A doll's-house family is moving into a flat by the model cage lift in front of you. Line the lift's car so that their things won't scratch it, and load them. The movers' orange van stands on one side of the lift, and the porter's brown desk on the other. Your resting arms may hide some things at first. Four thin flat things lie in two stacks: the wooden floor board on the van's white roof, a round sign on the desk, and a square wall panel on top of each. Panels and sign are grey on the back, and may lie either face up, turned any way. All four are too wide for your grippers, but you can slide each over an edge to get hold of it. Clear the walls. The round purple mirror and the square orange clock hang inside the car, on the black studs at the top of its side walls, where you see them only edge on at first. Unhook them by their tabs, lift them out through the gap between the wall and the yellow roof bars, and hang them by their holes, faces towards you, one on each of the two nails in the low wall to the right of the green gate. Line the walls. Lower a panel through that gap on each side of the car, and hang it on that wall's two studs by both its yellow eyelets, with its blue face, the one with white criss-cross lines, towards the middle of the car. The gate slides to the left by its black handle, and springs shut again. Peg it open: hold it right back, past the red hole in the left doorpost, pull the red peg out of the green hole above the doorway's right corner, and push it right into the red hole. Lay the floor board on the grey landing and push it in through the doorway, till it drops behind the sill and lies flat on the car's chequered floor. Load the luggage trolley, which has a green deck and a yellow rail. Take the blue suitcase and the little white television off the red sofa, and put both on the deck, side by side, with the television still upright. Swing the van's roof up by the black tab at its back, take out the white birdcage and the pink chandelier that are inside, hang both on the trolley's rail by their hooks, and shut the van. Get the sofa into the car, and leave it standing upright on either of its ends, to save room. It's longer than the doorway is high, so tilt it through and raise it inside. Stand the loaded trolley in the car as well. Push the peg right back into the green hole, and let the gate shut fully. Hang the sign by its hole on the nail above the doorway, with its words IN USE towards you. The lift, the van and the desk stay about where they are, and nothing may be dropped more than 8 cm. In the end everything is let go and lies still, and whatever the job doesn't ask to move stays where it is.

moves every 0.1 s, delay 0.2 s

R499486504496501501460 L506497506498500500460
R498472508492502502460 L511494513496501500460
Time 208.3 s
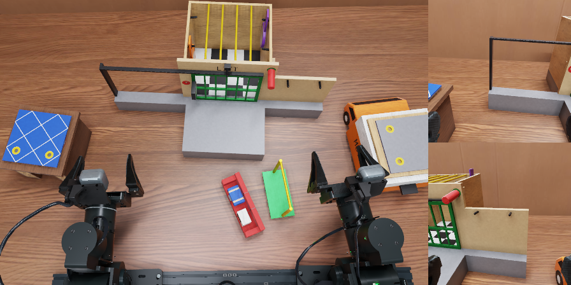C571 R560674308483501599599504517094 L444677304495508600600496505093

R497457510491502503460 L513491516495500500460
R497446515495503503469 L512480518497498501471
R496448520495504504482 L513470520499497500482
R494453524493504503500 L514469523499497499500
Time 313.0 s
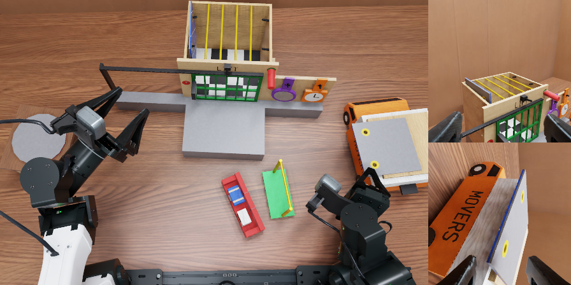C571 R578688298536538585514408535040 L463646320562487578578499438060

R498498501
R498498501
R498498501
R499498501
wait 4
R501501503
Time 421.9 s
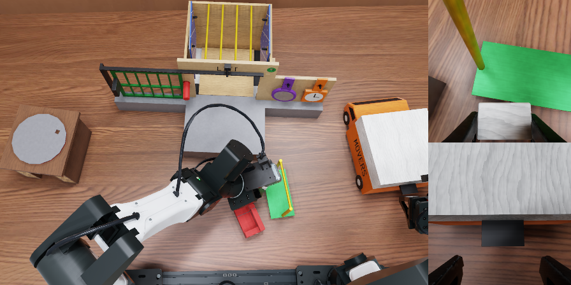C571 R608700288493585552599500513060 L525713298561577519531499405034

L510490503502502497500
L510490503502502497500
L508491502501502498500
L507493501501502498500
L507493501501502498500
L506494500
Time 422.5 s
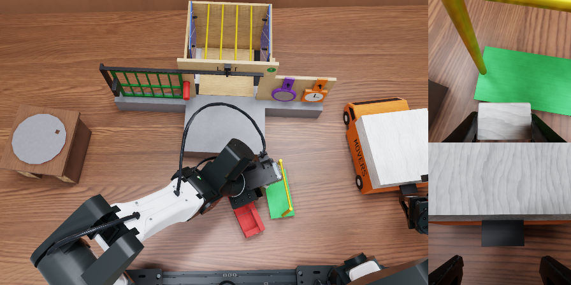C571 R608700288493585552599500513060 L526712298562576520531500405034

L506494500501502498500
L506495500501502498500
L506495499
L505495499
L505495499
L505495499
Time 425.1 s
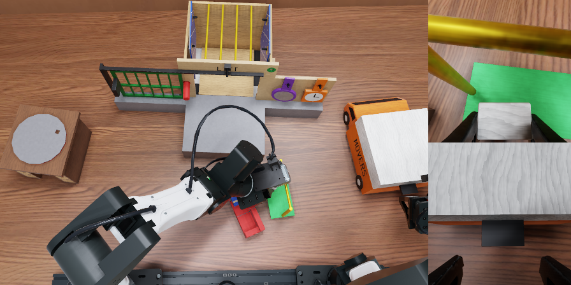C571 R608700288493585552599500513060 L532714298564574518527500404034

L502504505
L501502504
L500500504
L500500504
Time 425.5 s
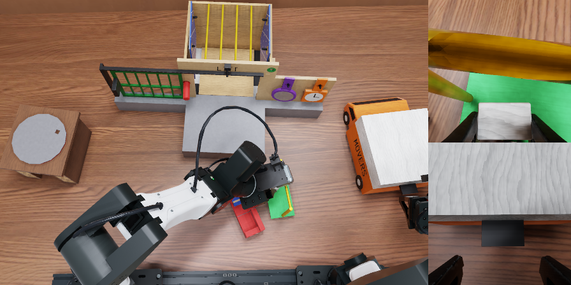C571 R608700288493585552599500513060 L533715298564574517527500404034

L500500504
L500500504
L500500504
L500500503
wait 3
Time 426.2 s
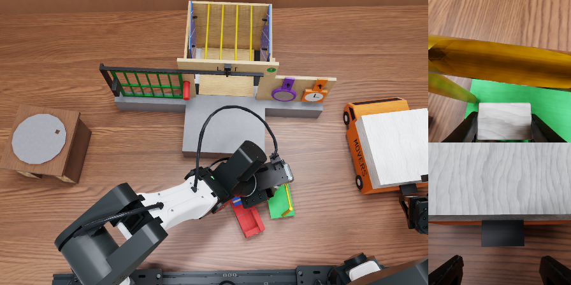C571 R608700288493585552599500513060 L533715299564575519528500404034

hold
hold
L500500500500501500514
L500500500500501500510
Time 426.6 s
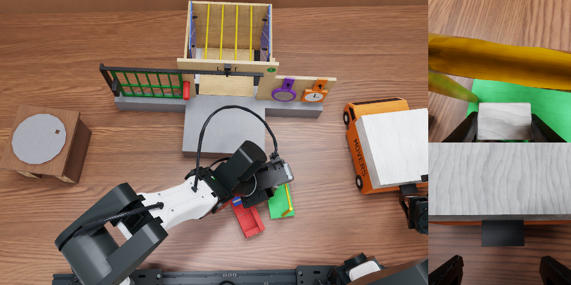C571 R608700288493585552599500513060 L533715299564575519529500404034

hold
hold
hold
hold
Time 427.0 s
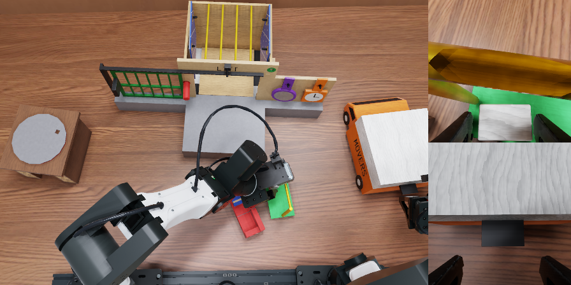C571 R608700288493585552599500513060 L533715299564575519529500404044

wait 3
L493493497
L487486495
L482477493
L479468494
L467464488501498499512
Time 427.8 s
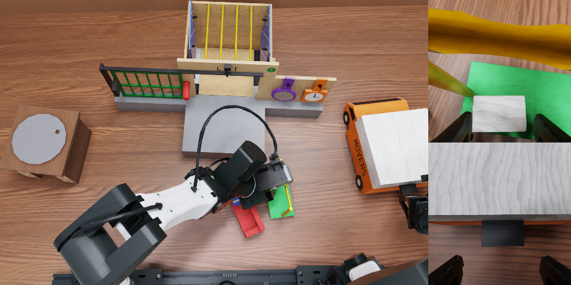C571 R608700288493585552599500513060 L532715298563576517528499404044

L457465481500496502512
L454474479500495503506
L456483482501493502500
L455497483500492504500
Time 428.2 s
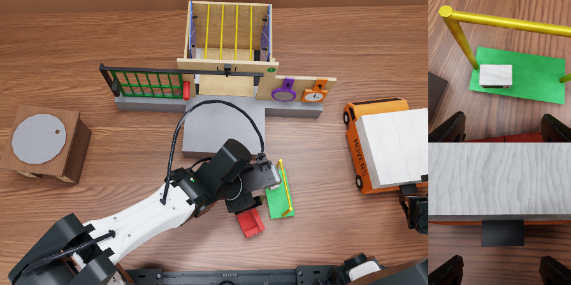C571 R608700288493585552599500513060 L522703294562576518530499404055

L465503488499493504500
L471509494500494503500
L473516495500494503500
L472520493499494503500
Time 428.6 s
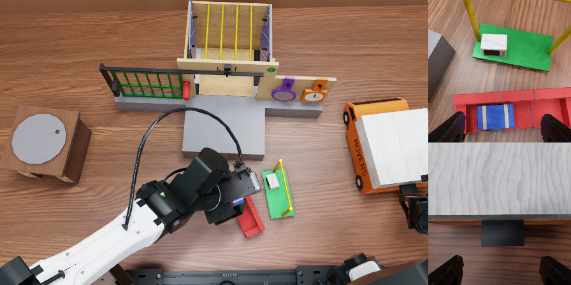C571 R608700288493585552599500513060 L513698289560577521533500406055

L478514495500496502500
L487512499501497501500
L493512501
L495515500
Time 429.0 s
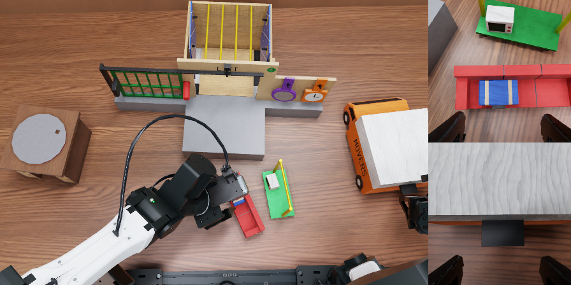C571 R608700288493585552599500513060 L506703288557579522538499407055

L493515498499498503500
L493516497498498504500
L495516498499498503500
L497517499499498503500
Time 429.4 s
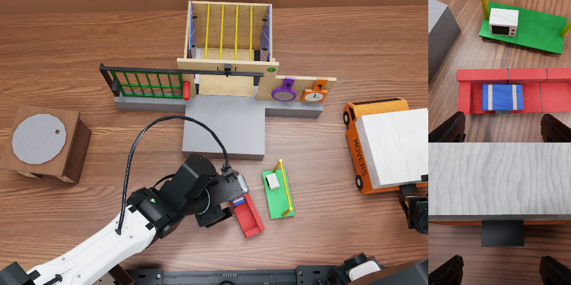C571 R608700288493585552599500513060 L507704289558578524538500407055

L496517498499498503500
L494515497499498503500
L493512495499498503500
L493511495499498502500
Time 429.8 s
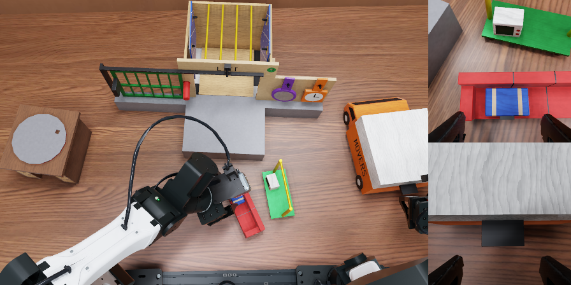C571 R608700288493585552599500513060 L508706290558578525538500408055

L494510495498498502500
L493510494498498502500
L493510494498498503500
L493510494498498502500
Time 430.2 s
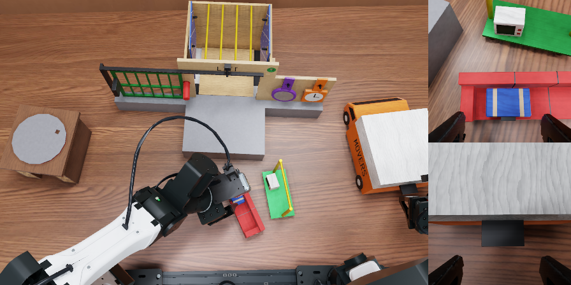C571 R608700288493585552599500513060 L508706291558578525539501408055

L493510494498498502500
L493510494498498502500
L494509494498498502500
L494509494498498502500
L494509495498498502500
L494509495498498502500
L494509495498498502500
L494509495498498502500
L494509495498498502500
L494508495
L496505497
L498501499
